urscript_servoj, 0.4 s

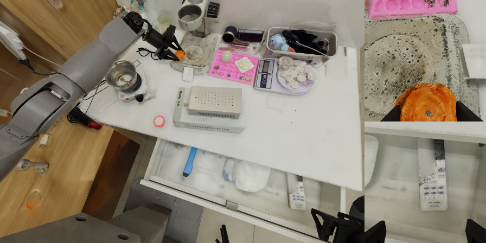R joints -11 -114 65 114 -96 -9 7, 311 -577 41, 40 15 -90, 12 -99 -11, 71. L joints 55 12 -42 -37 -1 -1 74, 781 13 44, 1 -75 -66, -100 4 -6, 47. Camera 323 -211 613, 27 20 -94, 27 -95 -13
servoj([-0.1889, -1.9901, 1.1362, 1.9873, -1.6760, -0.1531, 0.1301]) # right
rq_move(54) # right
servoj([0.9610, 0.2061, -0.7384, -0.6417, -0.0231, -0.0237, 1.2900]) # left
rq_move(121) # left

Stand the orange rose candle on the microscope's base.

rq_move(52) # right
servoj([0.9569, 0.2088, -0.7380, -0.6507, -0.0225, -0.0162, 1.2828]) # left
rq_move(56) # left
